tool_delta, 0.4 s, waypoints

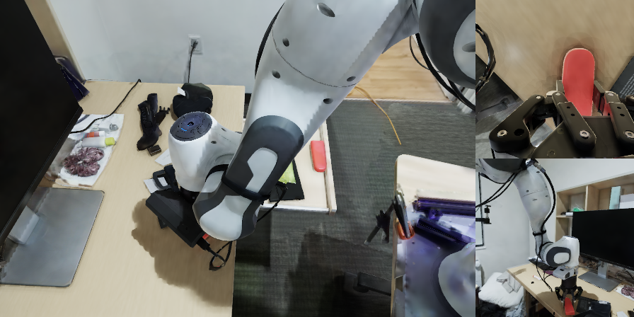R -73 710 362, 0 100 0, -75 0 66, 39. Camera 723, 0 78 62, 100 0 0

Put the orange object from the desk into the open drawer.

R492507450501500500461
